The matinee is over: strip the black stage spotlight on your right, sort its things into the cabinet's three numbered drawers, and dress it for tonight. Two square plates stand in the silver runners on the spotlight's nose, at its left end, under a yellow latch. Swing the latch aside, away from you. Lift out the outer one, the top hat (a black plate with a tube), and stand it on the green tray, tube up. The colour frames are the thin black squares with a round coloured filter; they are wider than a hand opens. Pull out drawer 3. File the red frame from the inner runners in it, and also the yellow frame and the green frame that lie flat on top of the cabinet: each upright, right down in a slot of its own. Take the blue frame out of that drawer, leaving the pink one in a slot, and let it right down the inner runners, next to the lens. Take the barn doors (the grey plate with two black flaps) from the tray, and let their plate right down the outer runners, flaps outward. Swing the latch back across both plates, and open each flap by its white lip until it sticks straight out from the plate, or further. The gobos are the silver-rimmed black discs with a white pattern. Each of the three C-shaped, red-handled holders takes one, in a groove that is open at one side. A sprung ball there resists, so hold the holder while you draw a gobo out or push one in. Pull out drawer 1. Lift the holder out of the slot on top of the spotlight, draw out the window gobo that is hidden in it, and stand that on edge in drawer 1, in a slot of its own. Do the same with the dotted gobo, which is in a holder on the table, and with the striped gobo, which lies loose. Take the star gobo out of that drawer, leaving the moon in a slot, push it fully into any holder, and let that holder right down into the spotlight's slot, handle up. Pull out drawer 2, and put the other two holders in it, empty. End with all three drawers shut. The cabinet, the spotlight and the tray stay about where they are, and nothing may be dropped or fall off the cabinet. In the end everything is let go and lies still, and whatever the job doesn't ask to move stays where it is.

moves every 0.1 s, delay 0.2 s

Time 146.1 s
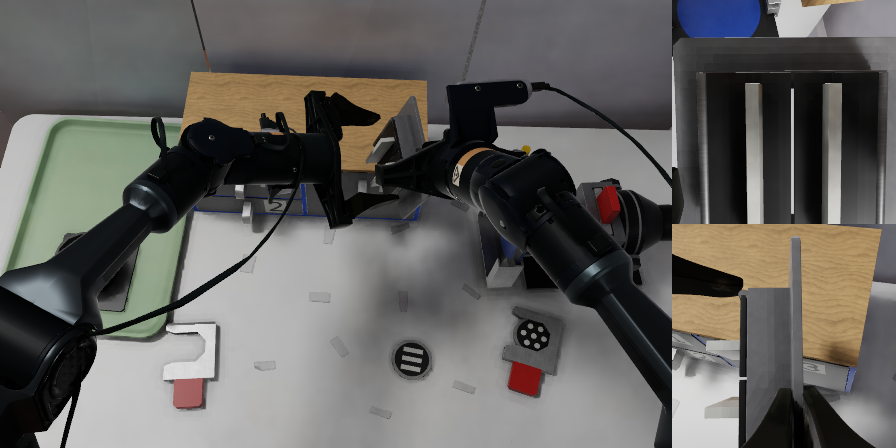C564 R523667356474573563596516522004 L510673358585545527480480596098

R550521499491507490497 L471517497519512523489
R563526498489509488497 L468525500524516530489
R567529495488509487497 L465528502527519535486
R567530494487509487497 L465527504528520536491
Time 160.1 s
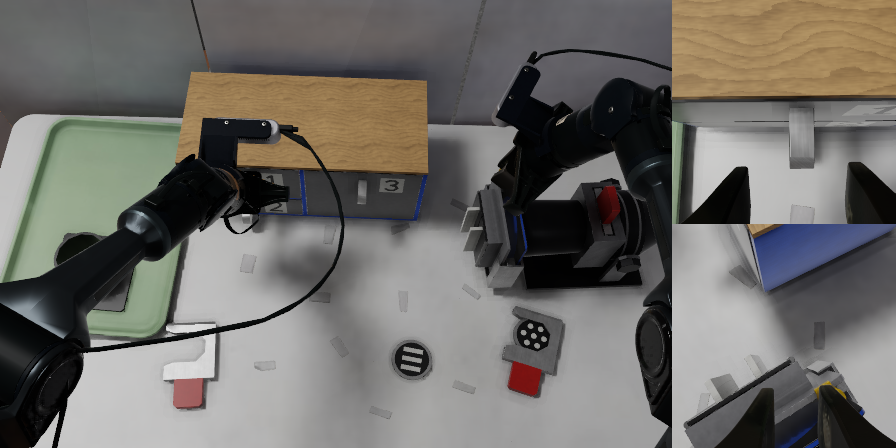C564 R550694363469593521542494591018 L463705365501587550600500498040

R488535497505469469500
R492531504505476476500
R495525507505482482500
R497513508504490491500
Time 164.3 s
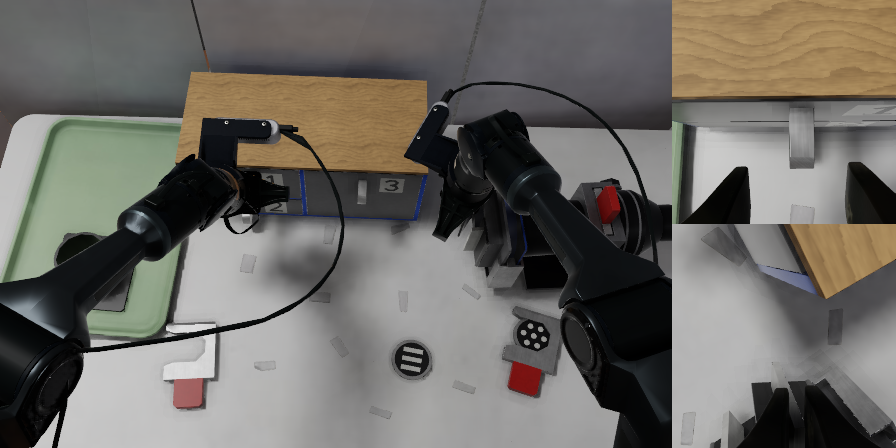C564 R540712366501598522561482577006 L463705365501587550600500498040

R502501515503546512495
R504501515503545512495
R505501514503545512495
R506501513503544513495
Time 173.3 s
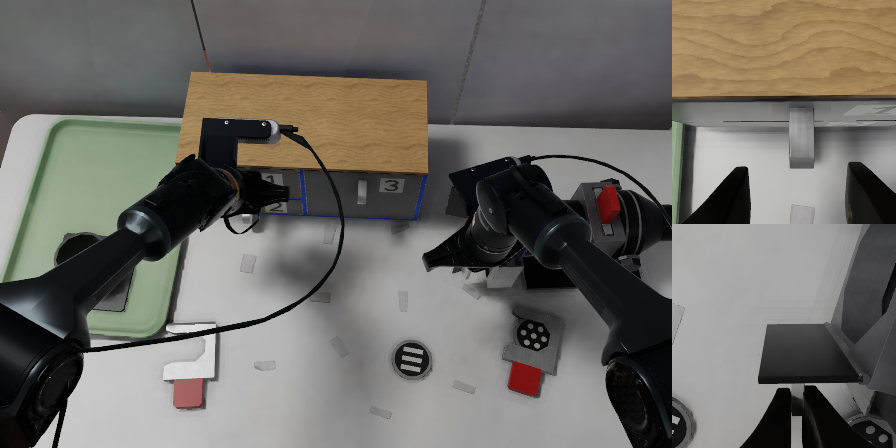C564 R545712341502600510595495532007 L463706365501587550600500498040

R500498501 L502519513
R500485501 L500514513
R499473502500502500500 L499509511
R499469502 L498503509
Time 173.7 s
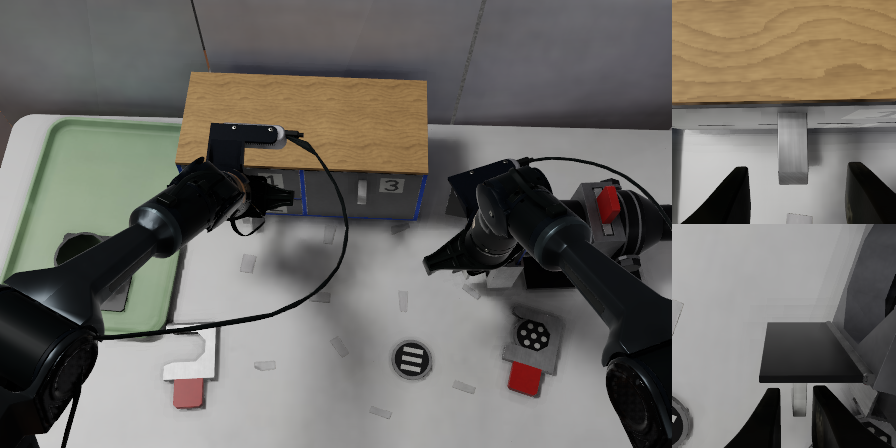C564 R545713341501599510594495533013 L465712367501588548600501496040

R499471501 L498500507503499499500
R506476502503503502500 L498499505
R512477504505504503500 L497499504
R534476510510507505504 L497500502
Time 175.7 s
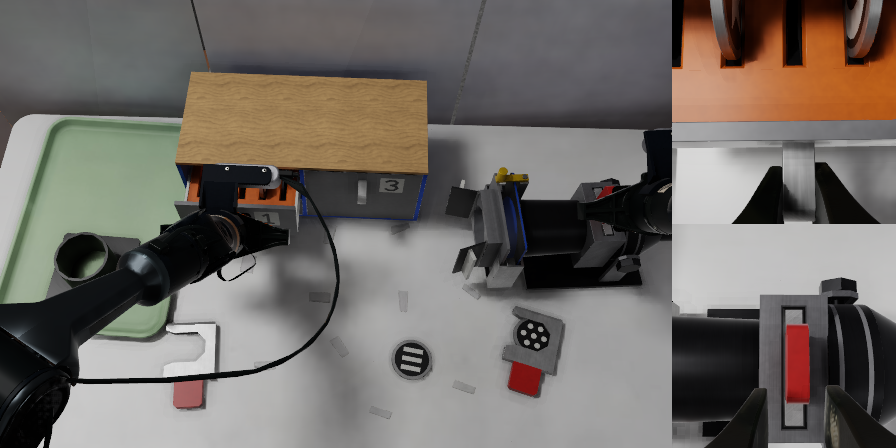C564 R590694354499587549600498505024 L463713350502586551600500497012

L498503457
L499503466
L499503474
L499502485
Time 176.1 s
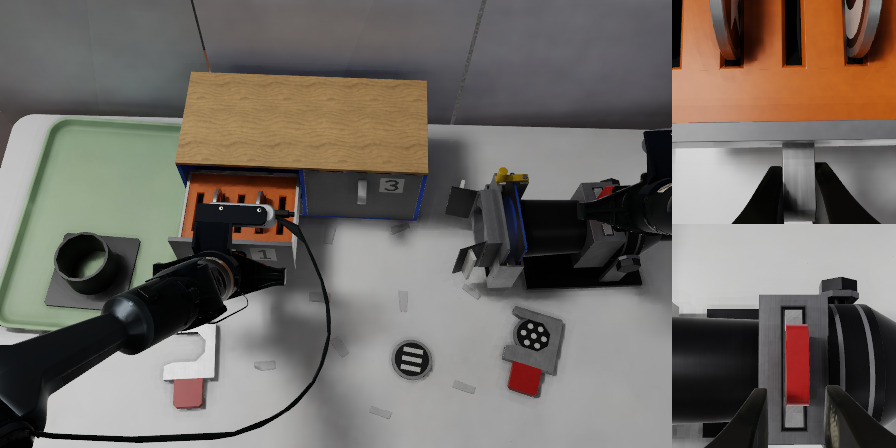C564 R590695355499587549600499504024 L463713338502586551600499497012

L499502491
L499502495
L499502495
L499502495
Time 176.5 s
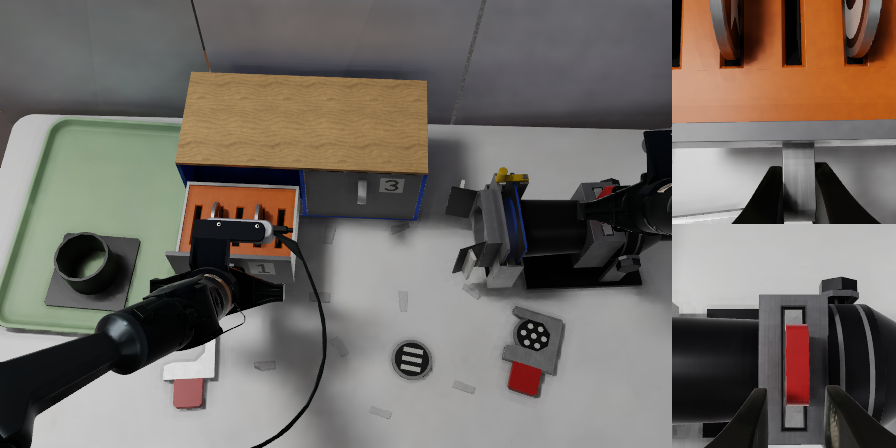C564 R590695355499587549600499504024 L462713335502586551600499497012

L499502495
L499502496
L499502497
L499502498
L499501498
L500501498
L500501499
R500506504 L500501499500500500519
R501513508 L500501499500500501519
R500520512 L500501500500500500514
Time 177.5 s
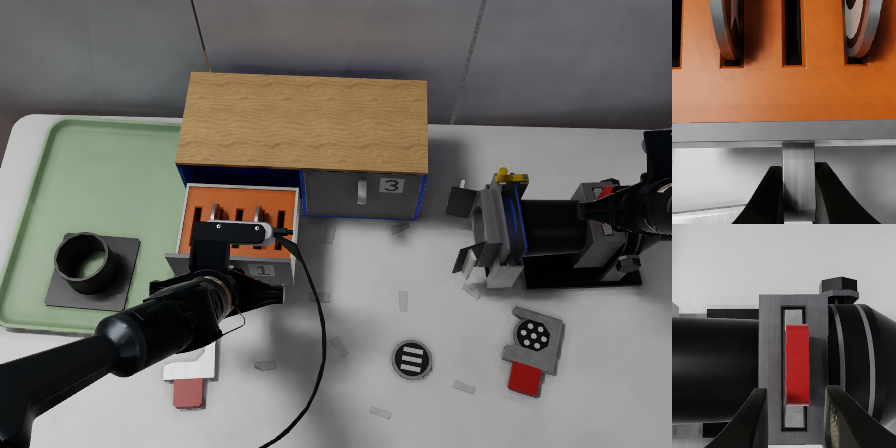C564 R590695355499587549600499504024 L462713334502586551600499497015

R499524514 L501497504
R498520512 L501497505
R497515509 L500497505
R497508505 L499485498
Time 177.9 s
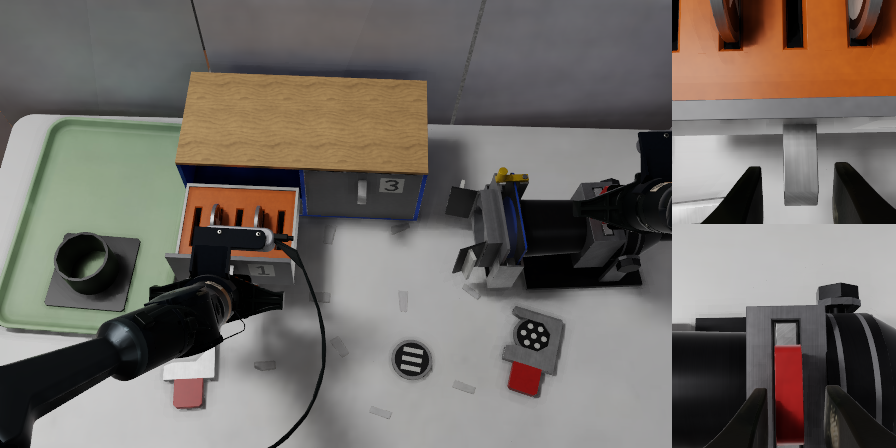C564 R592702359500587549600499502024 L462714333502587550600500496029

R496503503 L499473490
R496501501 L499470487
R496500501 L501472487
R496500500 L502482492
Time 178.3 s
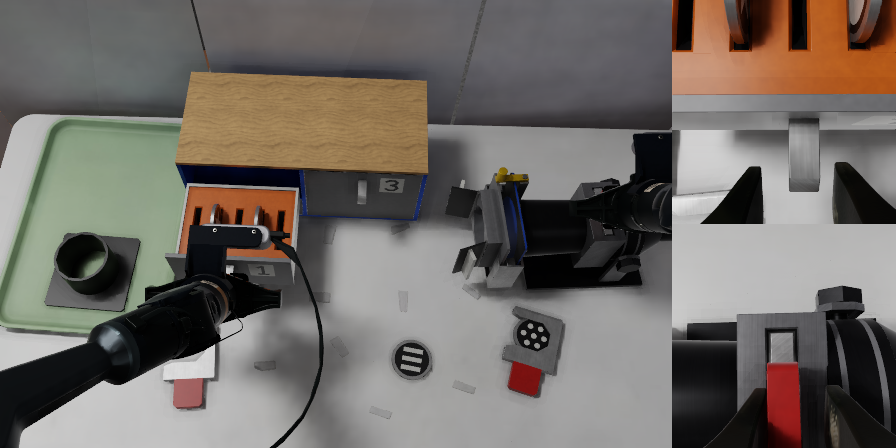C564 R592704360500587549600499502024 L461709331501587550600500499029

R496500500 L503489497
R497500500 L503494500
L503495501
R499500500500500501476 L503495501
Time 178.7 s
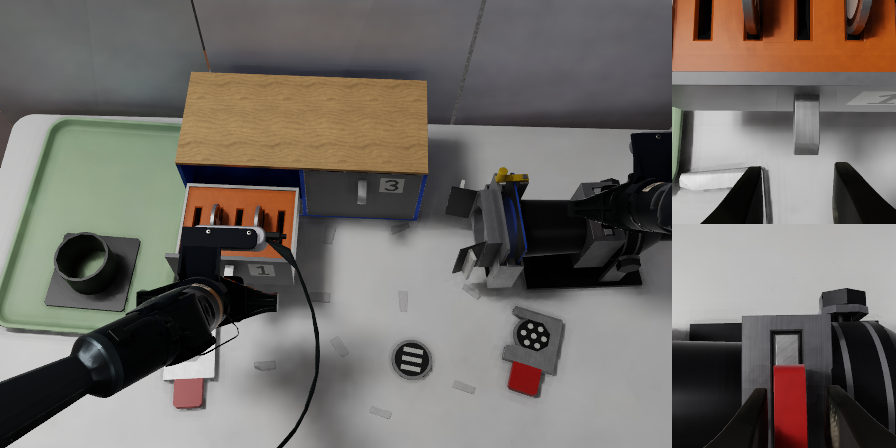C564 R591704360499587549600499503024 L461705328500587549600500499029

R500500500500500501476 L503495501
R500500499500500500489 L503495501
R501500499500500500490 L502497500
R501500500500501500490
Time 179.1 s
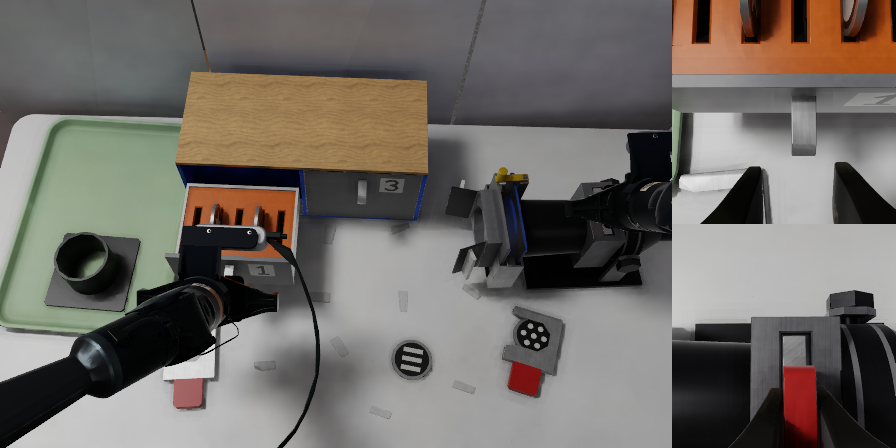C564 R590704360499587549600499504011 L461705329501586550600500498029

R501500500500500500490
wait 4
R500486499 L507489496496493492500
R500473499 L514478493493486484500
R500456499 L522465488487480474500
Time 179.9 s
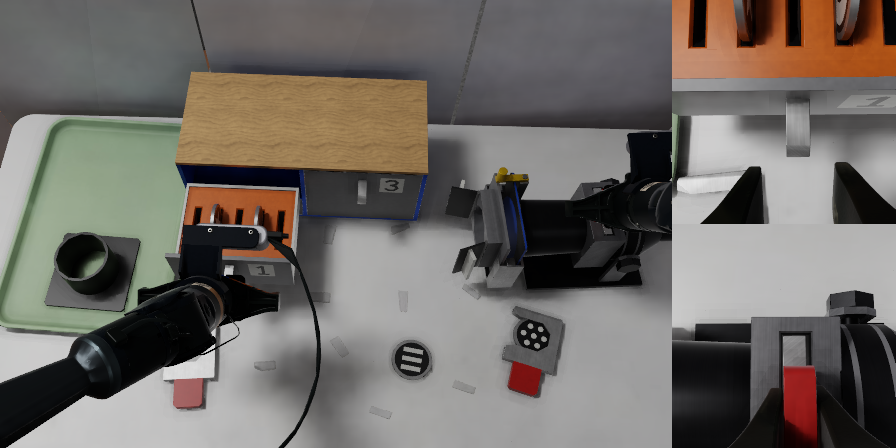C564 R590704360499587549600499504011 L462703329502586550600498498029

R499441499 L527458485483476468500
R499435499 L529454483480476465500
R500434498 L528453483478476465500
R500447498 L528453483476477465500
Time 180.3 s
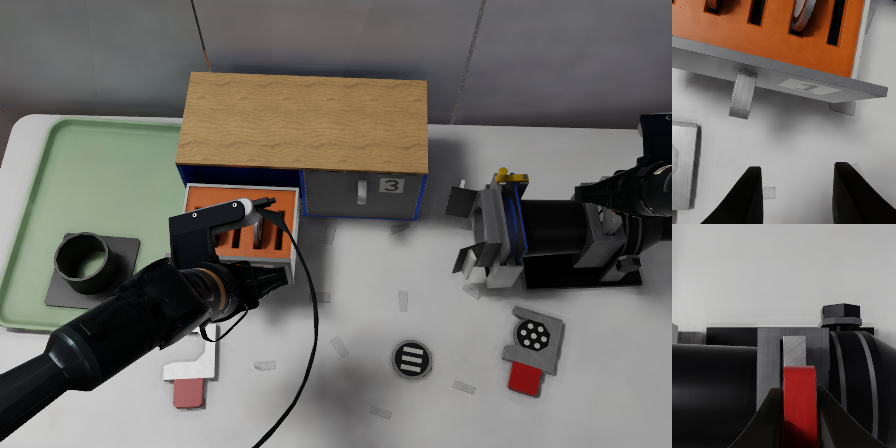C564 R590691360498588548600500505011 L471690324520590538592469526029

R500458498 L529452483475478464500
R494471495502498499490 L529451484473478464500
R489479491502495499490 L529449485473479464500
R472477481504486498490 L529448486471481464500
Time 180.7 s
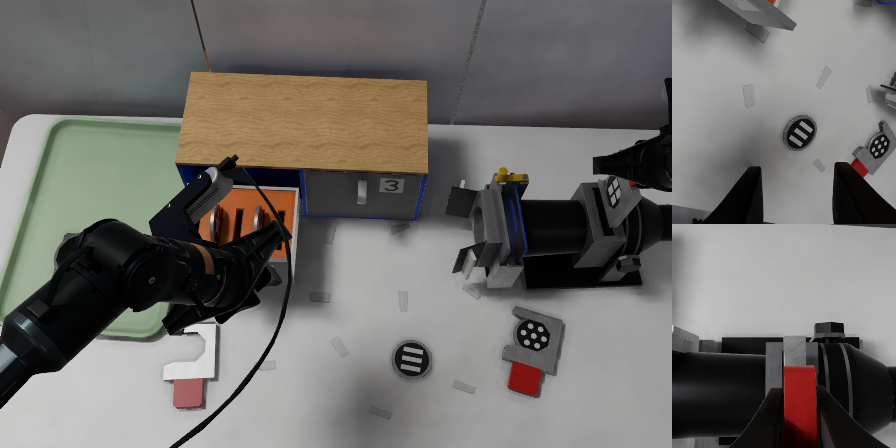C564 R590678360497588548600500505011 L481675318547586522565450557029

R456473471505478497490 L528447486470482465500
R442471463507471497490 L527449488470485467500
R436469459508469498490 L525452489472487470500
R435470457510467499490 L522468494479491478500
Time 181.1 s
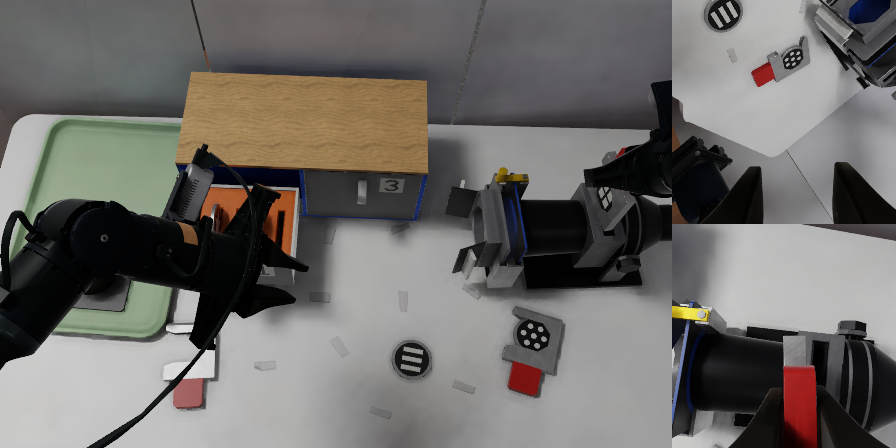C564 R579671353490586551597497524011 L490658313573568509532454583029

R435470457511467499490 L520483498486494486500
R436471456513467500490 L515496502493496493500
R436471455513467501490 L513503505496497497500
R437472454514466502490 L509505506498497499500
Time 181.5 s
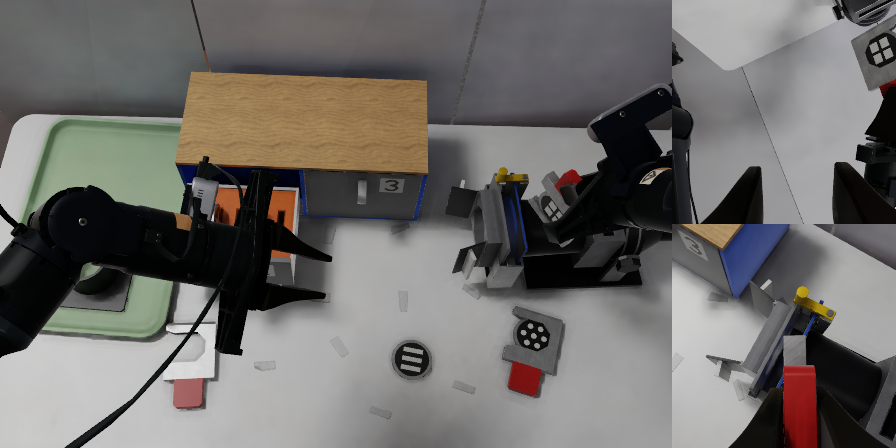C564 R558663340471580553582492557011 L497650311584554504518465592029

R437471454515466503490 L506506506498498499500
R438472453516465504490 L503505506498498499500
R438472452517465505490 L502505505497498500500
R440472453517466506490 L502505505497498500500
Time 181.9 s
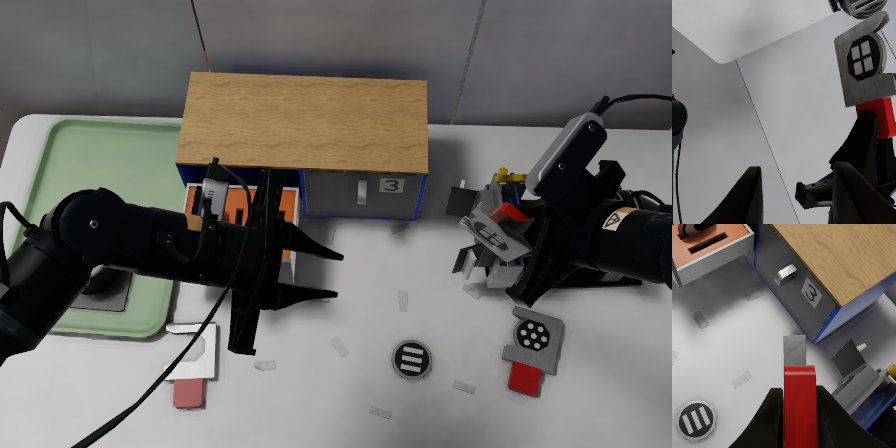C564 R537654326450571549555482582011 L498650311584553505517465592029

R442471455517467507490 L501505505497498500500
R455476465514475507490 L501504504
R468480474511482506490 L500502502
R483487485507491504490
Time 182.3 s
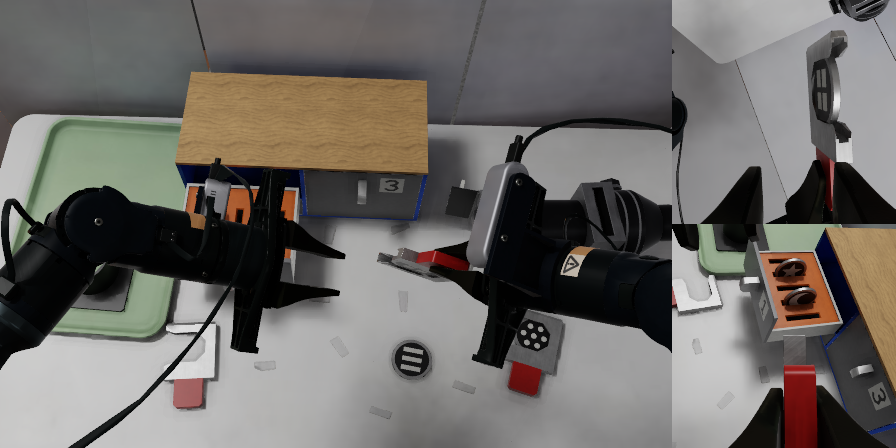C564 R518648311429561536522470593011 L499651312584554505517466593029

R492490493504496503490
R497493497503499502490
R498493498
R499493498
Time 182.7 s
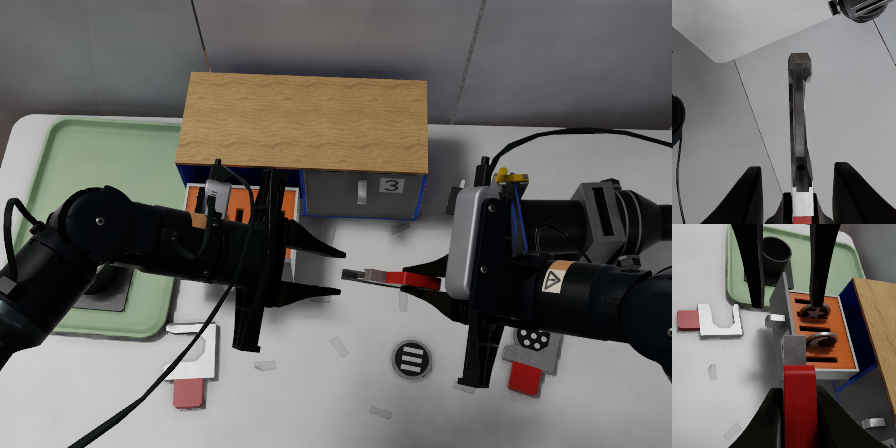C564 R514646308425558533516467593011 L499651312584553505516467593029

R499493498
R500494499
R499496499
R500497500
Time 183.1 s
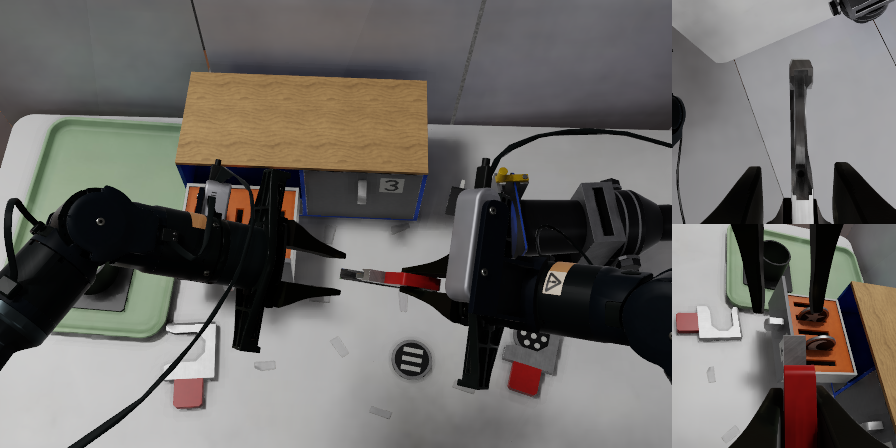C564 R514645308425557534516466593011 L499651312584554505516467593029

R500498500
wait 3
L505503502
L510505503
L516508504
L520510502501500499500
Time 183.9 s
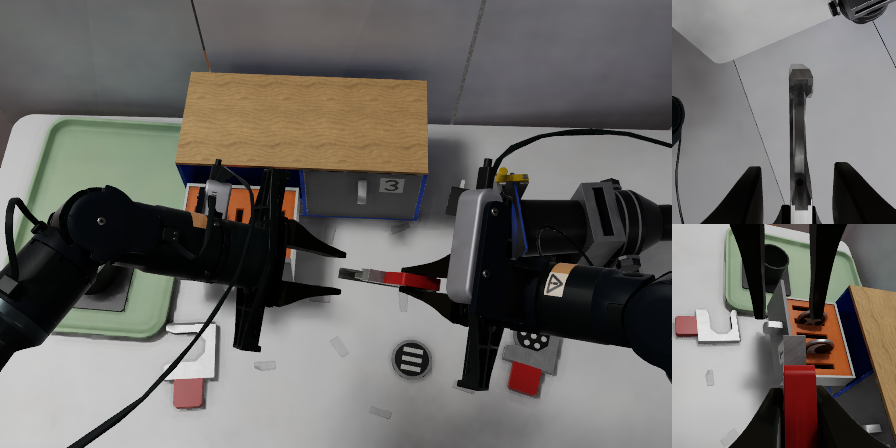C564 R514644308424556534516465592011 L500652313584554505515467593029

L522510501
L521510500
L516508500
L512505499
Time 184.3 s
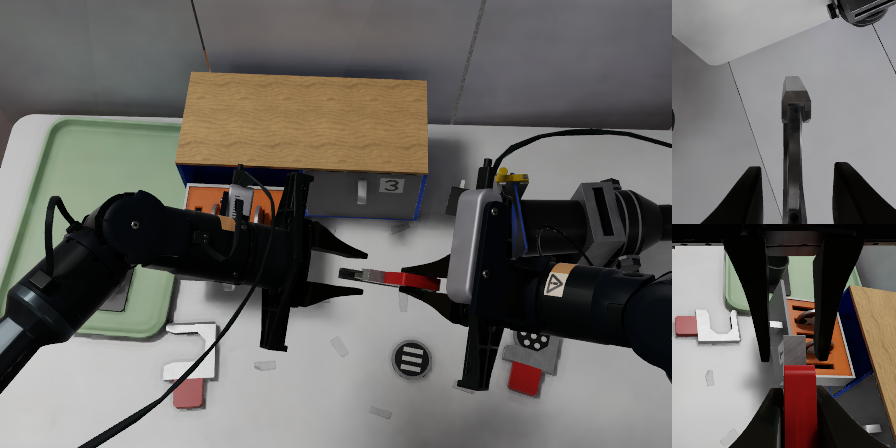C564 R514644308424556534516465592011 L506656313585553506514468594029

L507502499
L504501499
L503500498
L502499498
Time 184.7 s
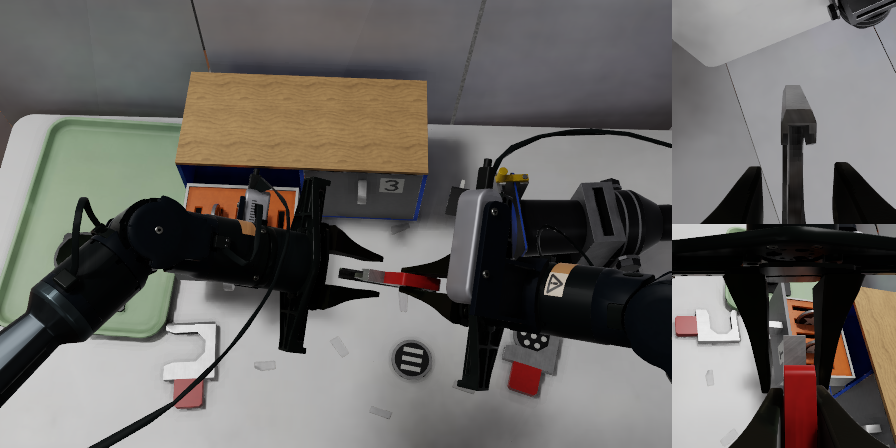C564 R514644308424556534516465592011 L508657314584553506514468594029

L502499498
L502499498
L502499498
hold
L500499500501500500470
L500499501501500500470
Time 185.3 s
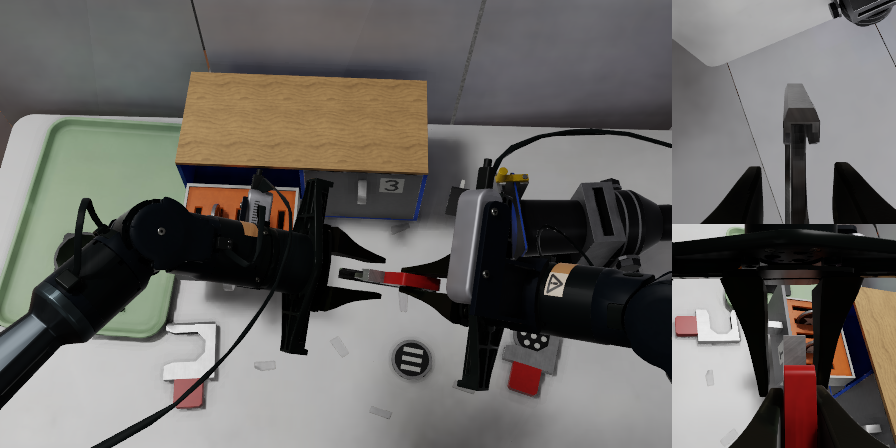C564 R514644308424556534516465592011 L509657313585553505515467593029

L500499500501500500484
hold
hold
hold
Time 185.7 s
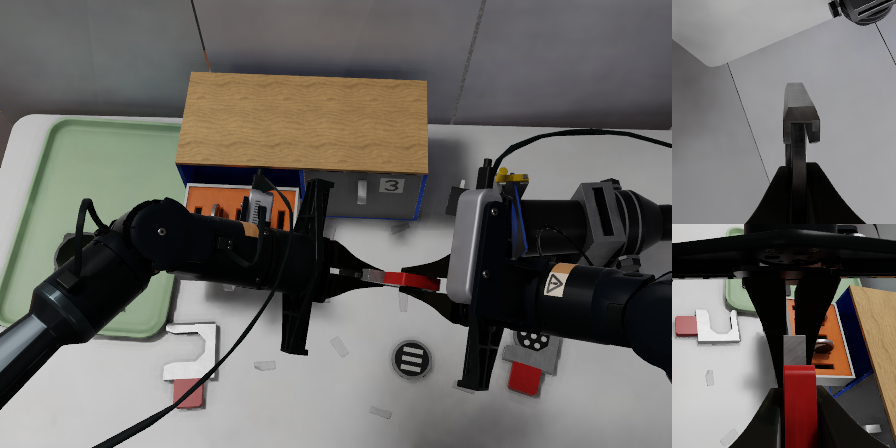C564 R513644308424556534516465592011 L509657313585553506515466593004

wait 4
L491497500
L483494500
L473490499
L465488499
R502504501 L460488501
R502504502 L459489500
R502504501 L463490499
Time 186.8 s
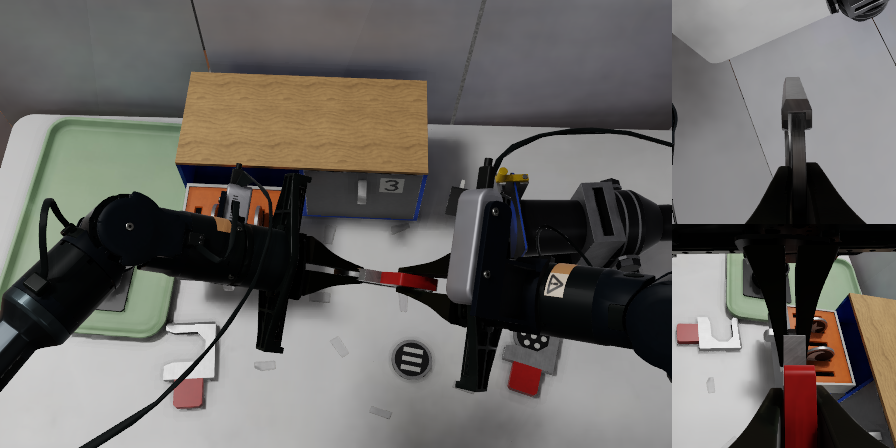C564 R513643307423555534516465592011 L501653313585552506515466593004

R501503500 L467490498
R500503500 L477493496499501501496
R500502500 L486495497
L492504504505505506496
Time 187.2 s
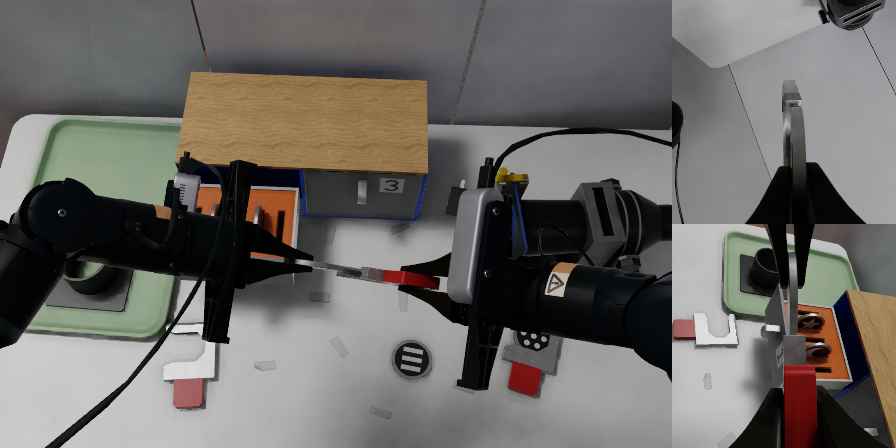C564 R513644308424555534516465592011 L490650314584553507514466593004

L493513512511508512496
L491526524519513521496
L489538532523516527496
L489543535526520531496
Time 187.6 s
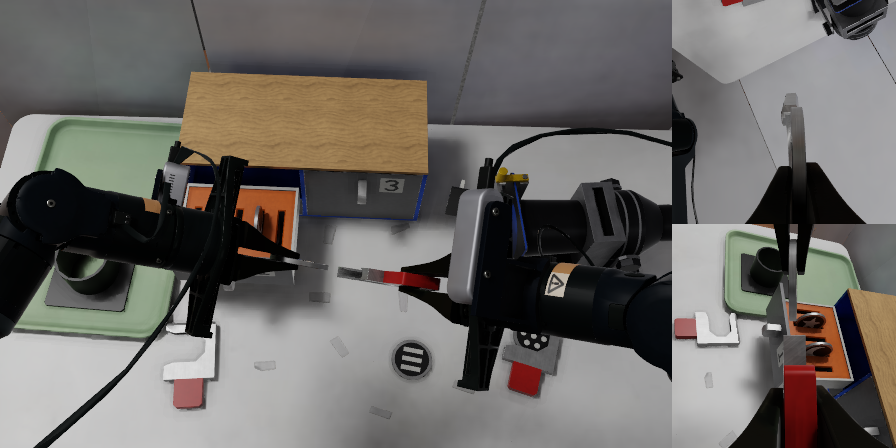C564 R513644307424555534516465592011 L487653317579561507524458588004

L489544537526522532496
L489542540526523532496
L488541541525523533496
L488540541524524533496
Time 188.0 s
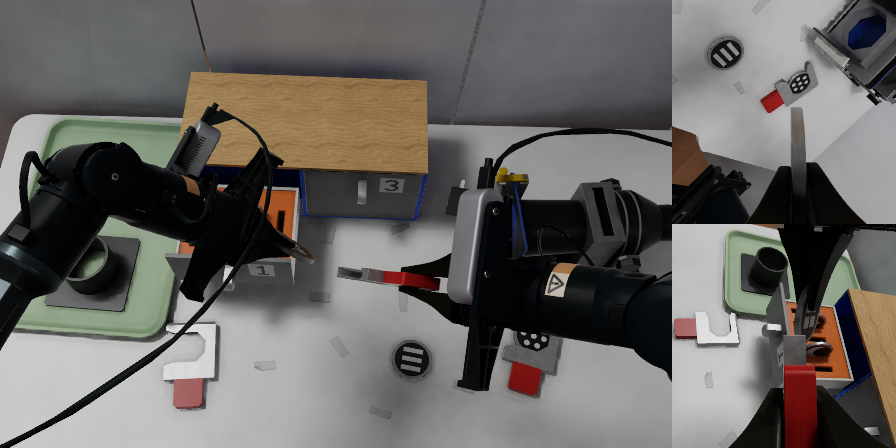C564 R513644308424555534516465592011 L485668328556582510560451564004

L488539542524524533496
L488537542523525534496
L488536543522525534496
L489536541519523532496
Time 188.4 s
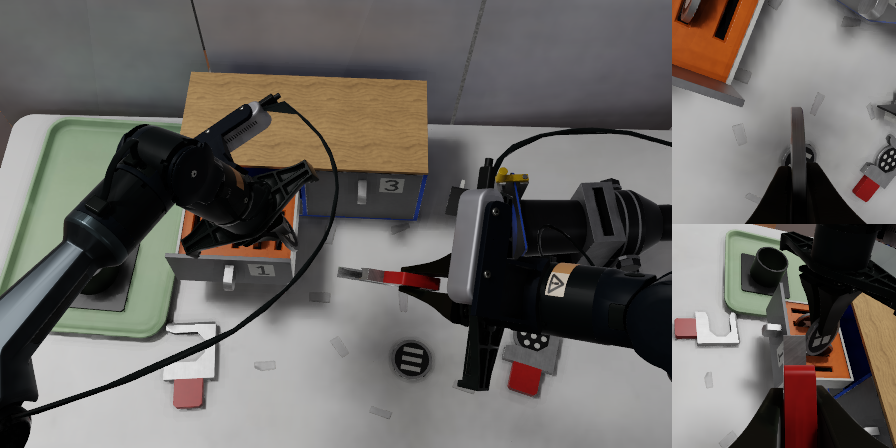C564 R513644308424555534516465592011 L482682340529593521589466530004

L489536539517521530496
L492536529512515521496
L495535520508510514496
L497529510504505507496
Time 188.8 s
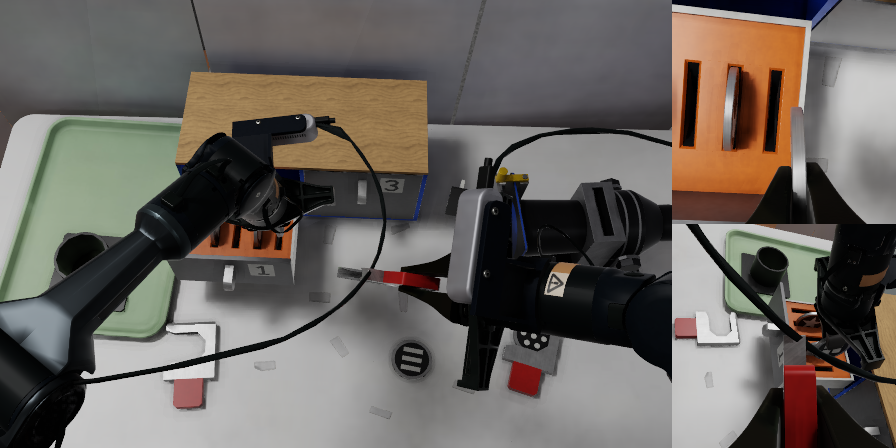C564 R513644308424556534516465592011 L479695352505594535600494502004

L497523505502502503496
L497513503
L498506502
L497503502
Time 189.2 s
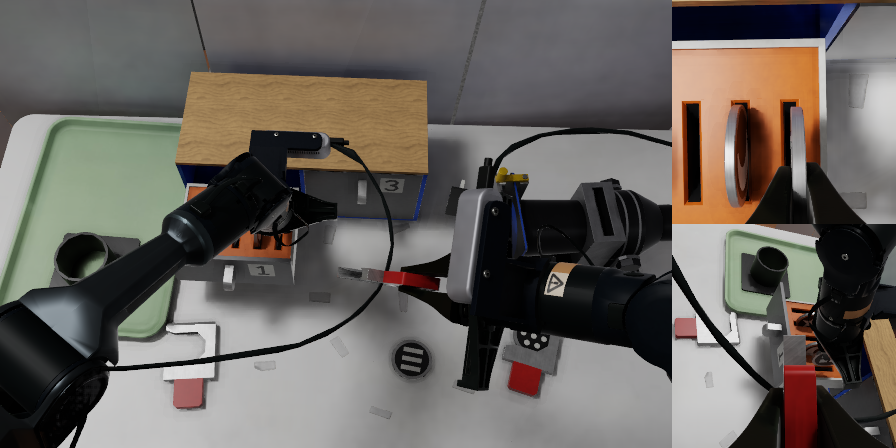C564 R513644308424556534516465592011 L479703354502593537600499496004

L496502501
L496502501
L496503501
L497502501
L497502501
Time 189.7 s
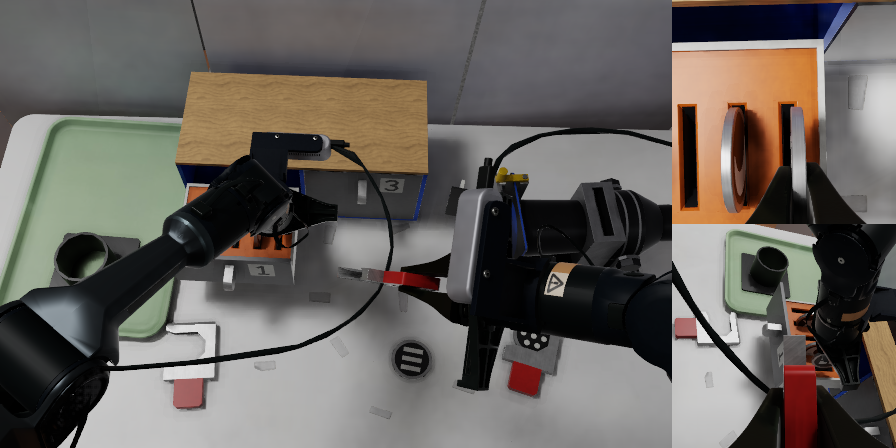C564 R513644308424556534516465592011 L479703354502593538600499496004

L498501501
hold
hold
hold
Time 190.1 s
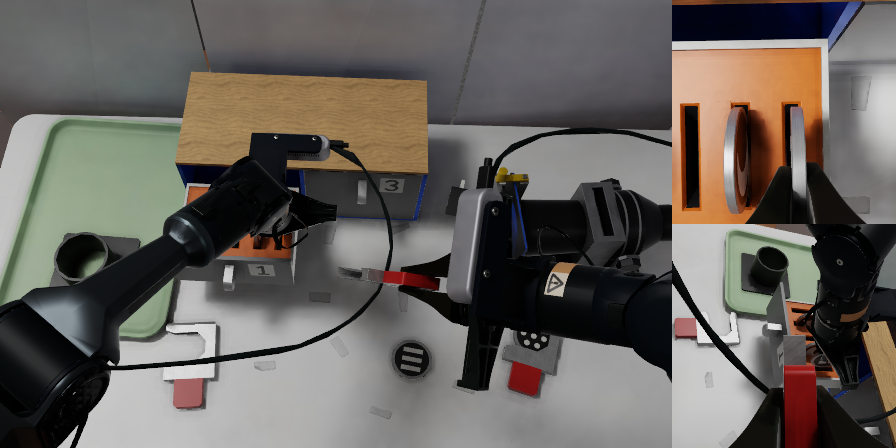C564 R513644308424556534516465592011 L478703354502593538600499497004

L499503500
L499506500
L500506500
L500507500
L500507501
L500508501
L500509501
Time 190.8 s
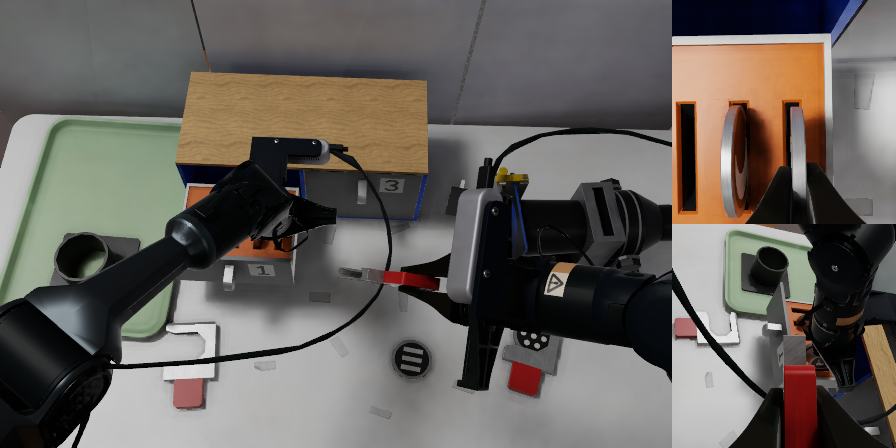C564 R513644308424556534516465592011 L478706354502593538600499497004

L500509500
L500509500
L500509500
L500509501
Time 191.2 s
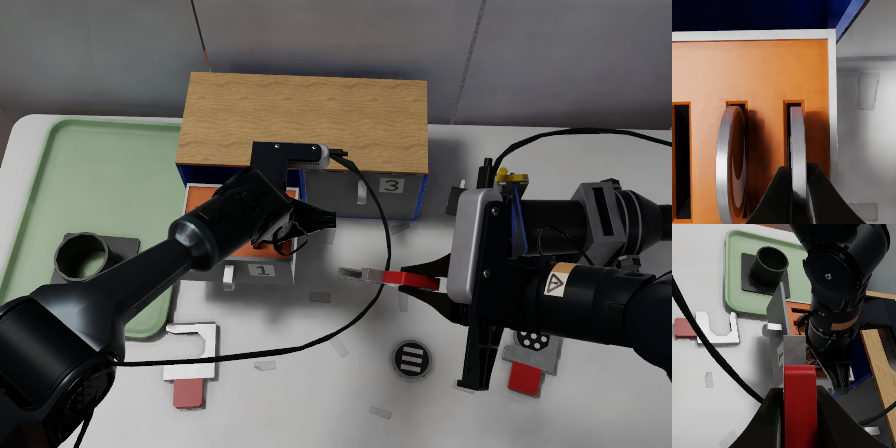C564 R513644308424556534516465592011 L478709354502593538600500497004

L500508501
L500506501
L500503500
hold
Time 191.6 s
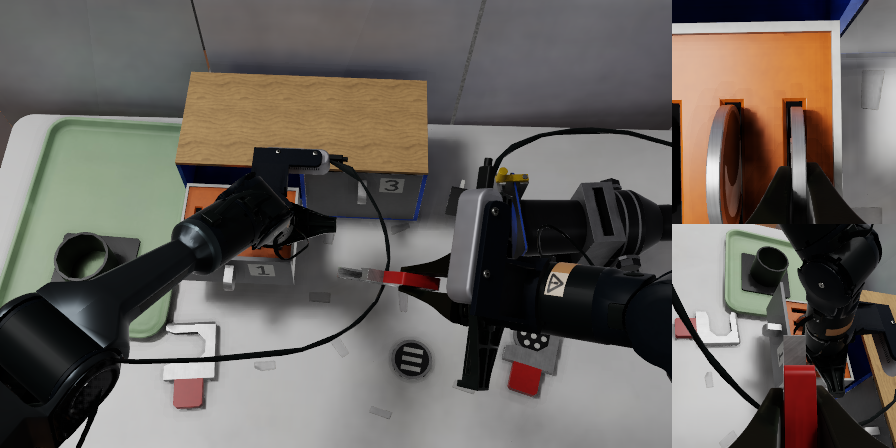C564 R513644308424556534516465592011 L478711354502592538600499497004

hold
hold
L500501499499500501514
L500501499499500501512
L500501500500500501508
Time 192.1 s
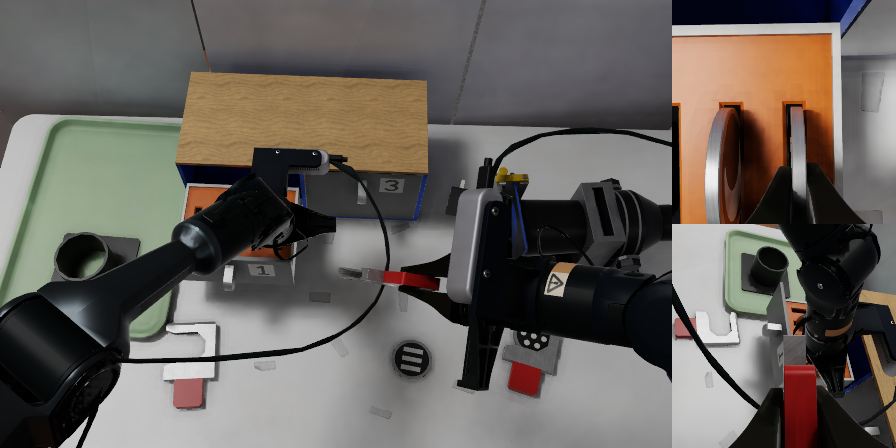C564 R513644308424556534516465592011 L478711354502592538600499497007

hold
hold
hold
L499487499
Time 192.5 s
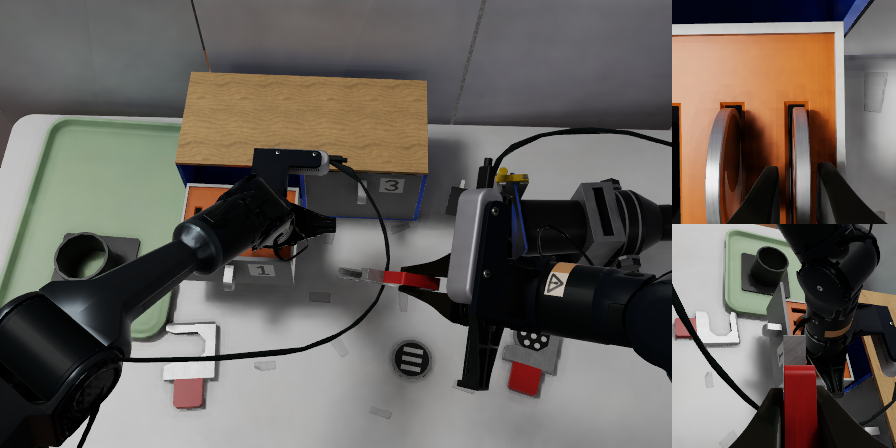C564 R513644308424556534516465592011 L478712354501592538600500497015

L499475498
L500463497
L502454497
L503463497
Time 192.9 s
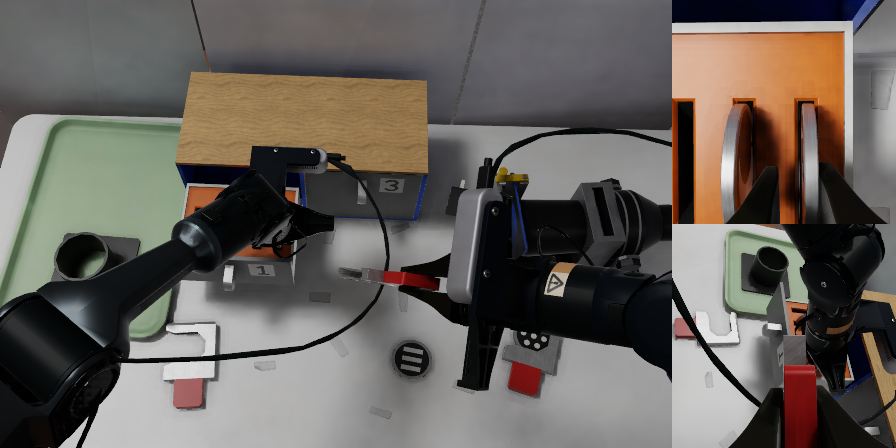C564 R513644308424556534516465592011 L477708354499593538600502498015

L503475496
L490490496499501498500
L478497495498502498500
L458504495497501499500
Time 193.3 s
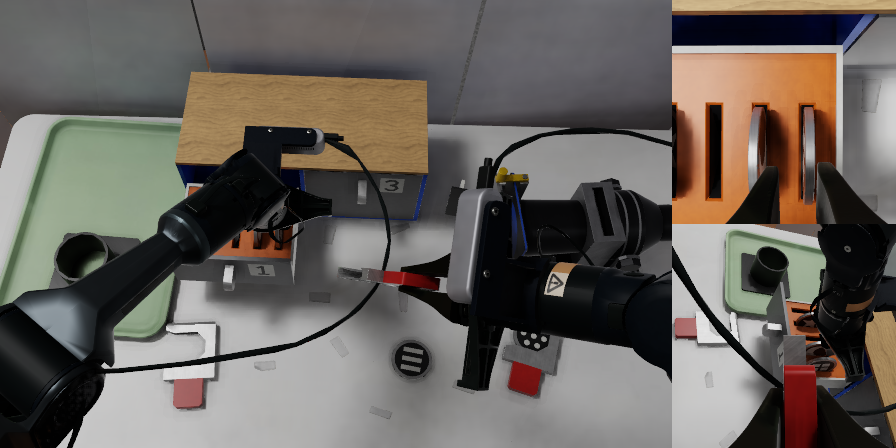C564 R513644308424556534516465592011 L476699354499593538600502498015

L443509496496501500500
L451508497
L465505498
L485500499501502498500
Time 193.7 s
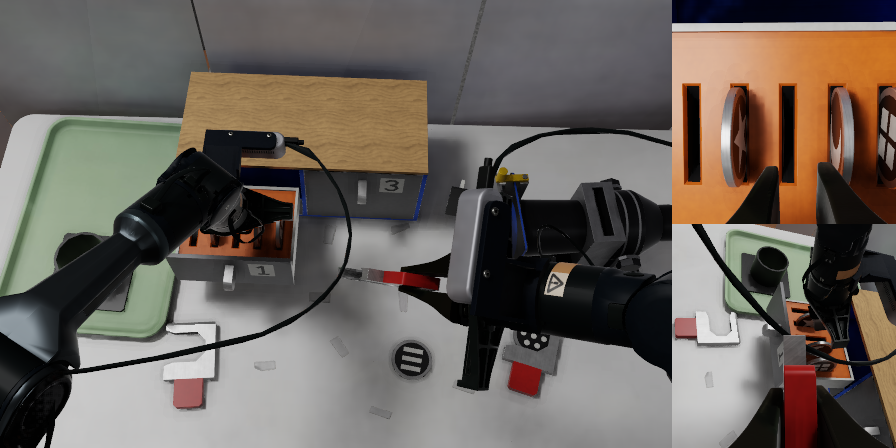C564 R513644308424556534516465592011 L459702352498595532600503499015

L497497500501502498500
L502496500501502498500
L503496500
L503496501
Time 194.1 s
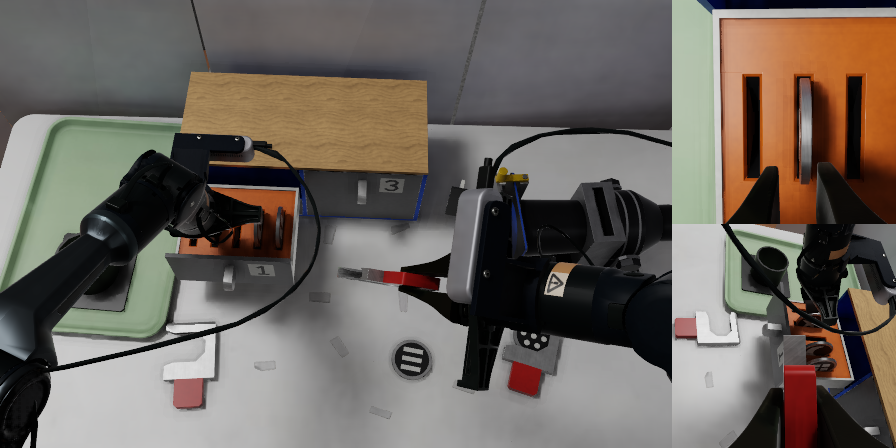C564 R513644308424556534516465592011 L455703352498595532600502498015

L503496501
L502496501
L502498501
L501499500
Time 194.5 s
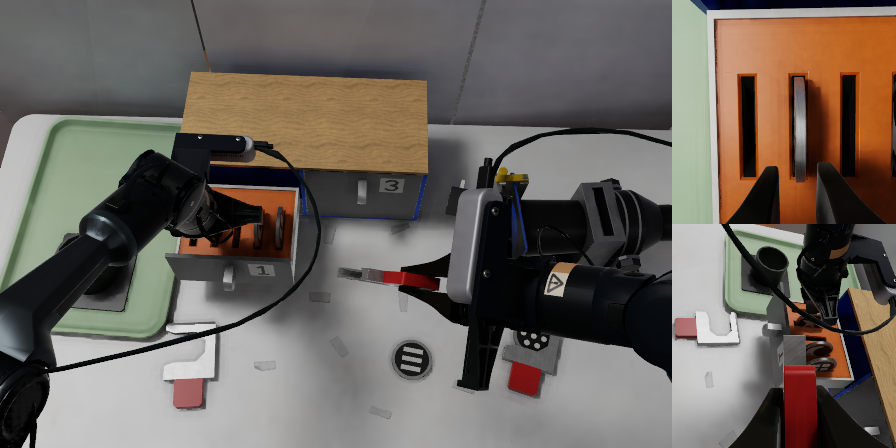C564 R513644308424556534516465592011 L455703352500595532600501497015

hold
hold
hold
hold
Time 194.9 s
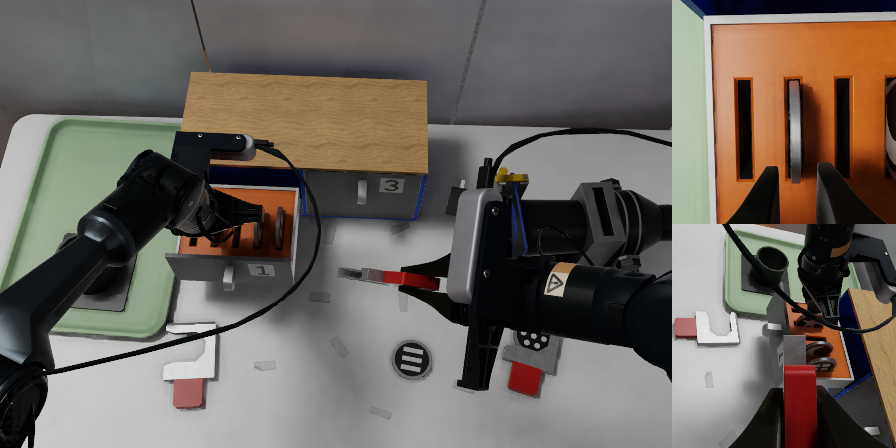C564 R513644308424556534516465592011 L456702352500595533600501497015

L500507502
L500513505
L500521508
L499528510
L499525508
L499520506
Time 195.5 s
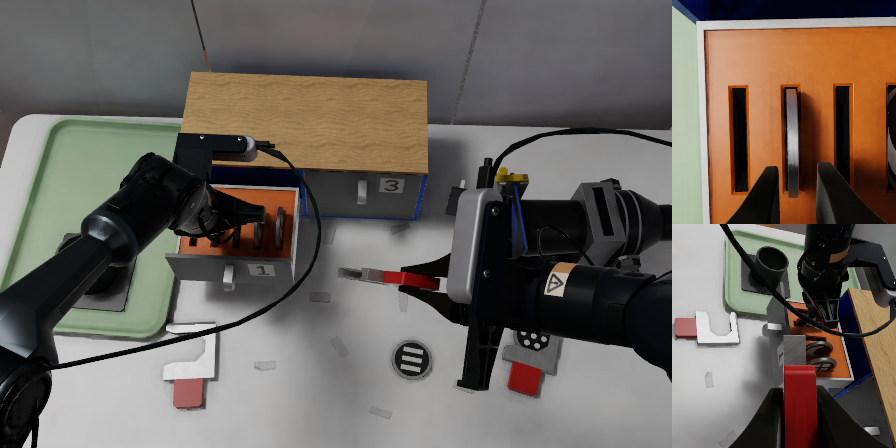C564 R513644308424556534516465592011 L456706354501594533600500497015

L499512504
L498508502
L498506501
L498505500
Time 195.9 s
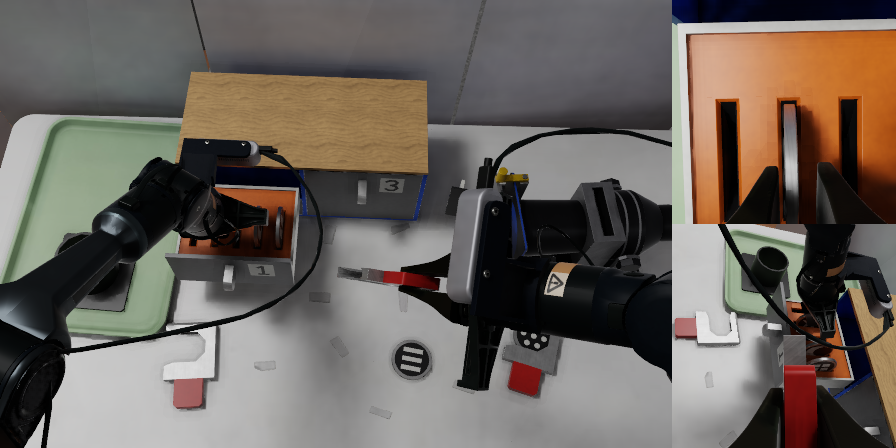C564 R513644308424556534516465592011 L456710355502594533600500496015

L498505500
L498505500
L498505500
L498503500
L499501501501500500484
